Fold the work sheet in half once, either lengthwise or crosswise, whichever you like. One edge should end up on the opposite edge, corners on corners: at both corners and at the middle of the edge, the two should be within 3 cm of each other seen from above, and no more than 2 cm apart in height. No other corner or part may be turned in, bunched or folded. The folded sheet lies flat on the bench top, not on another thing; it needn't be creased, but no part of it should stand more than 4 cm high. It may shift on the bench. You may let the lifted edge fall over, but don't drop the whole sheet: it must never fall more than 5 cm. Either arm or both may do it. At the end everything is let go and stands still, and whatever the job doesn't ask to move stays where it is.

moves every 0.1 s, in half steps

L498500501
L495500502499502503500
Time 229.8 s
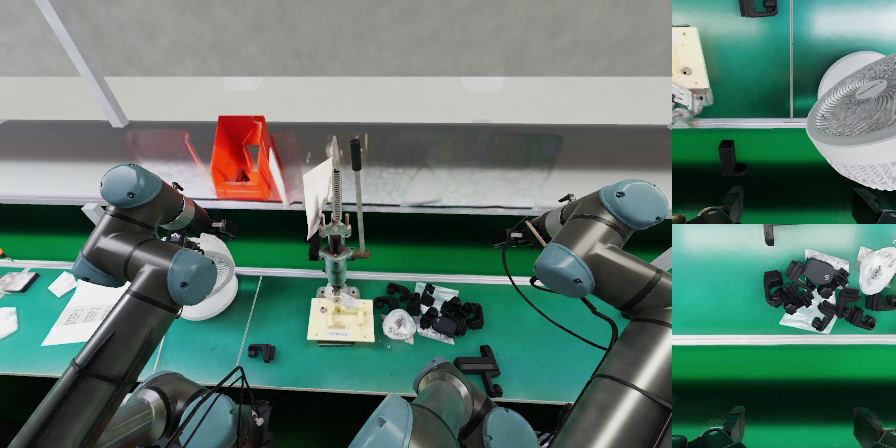C545 R610636366502587549400499505088 L419635376503588546400500508087

L487498506498504505500
L481498511497508508500
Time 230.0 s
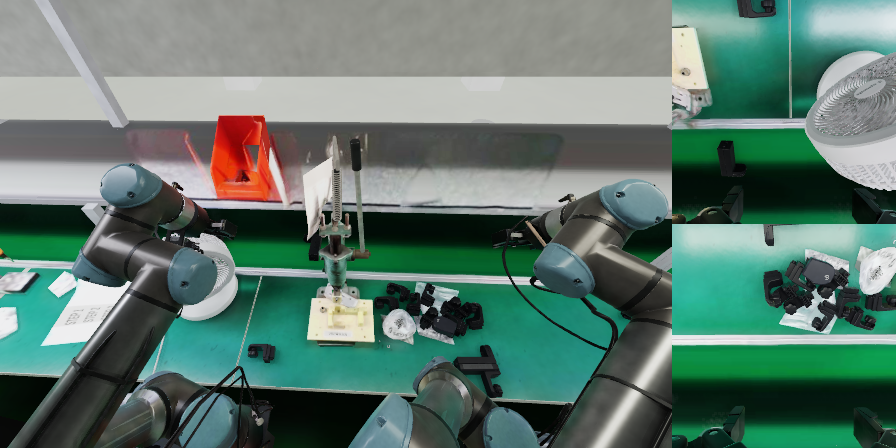C545 R610636366502587549400499505088 L418635376503589546400499508087

L472496515496510511500
L461494520495514513500
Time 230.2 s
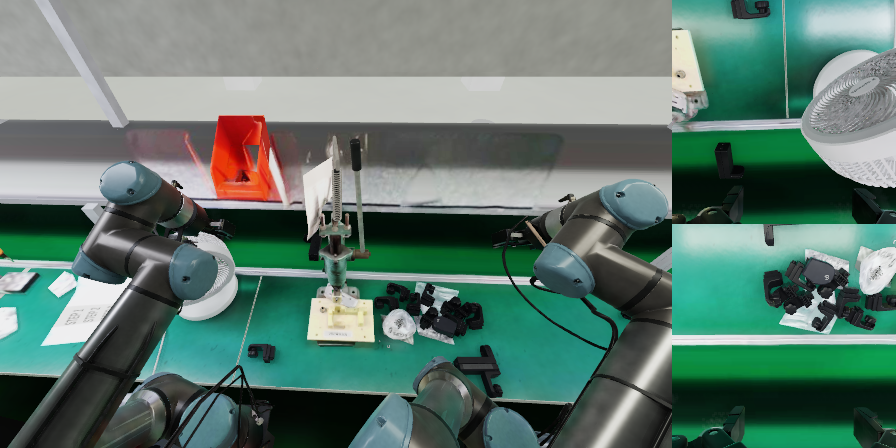C545 R610636366502587549400499505088 L417634377502589545401497510087

L451494524495516518500
L440494528491520519500
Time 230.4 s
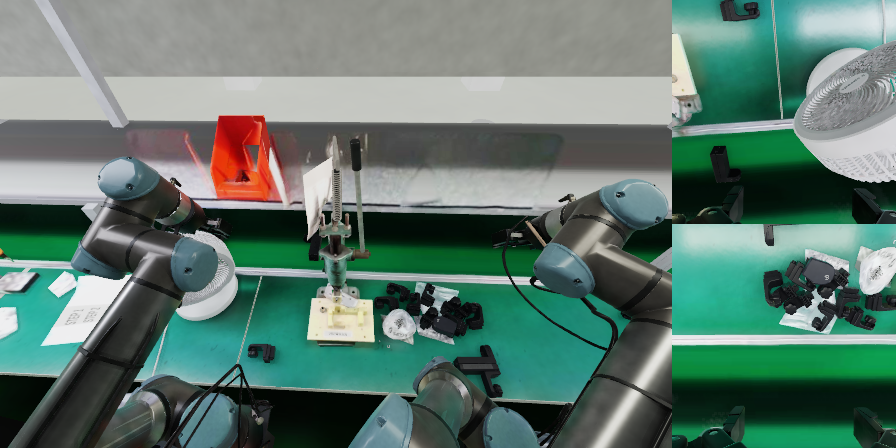C545 R610636366502587549400499505088 L414634378500590544401494513087

L430494531490522522500
L420496533488526523500
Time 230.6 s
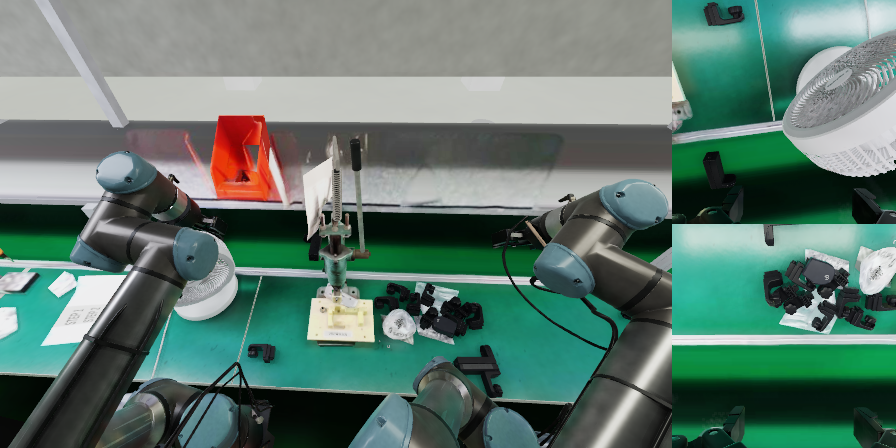C545 R610636366502587549400499505088 L411634380499590543402491517087

L409496536485528526500
L398498536483530527500
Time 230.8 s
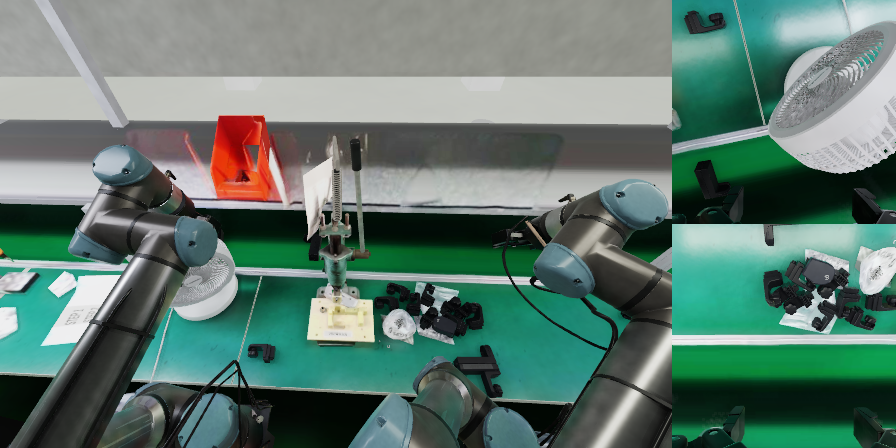C545 R610636366502587549400499505088 L405634382496591540404485524087

L389500536483532525500
L377504534481534526500
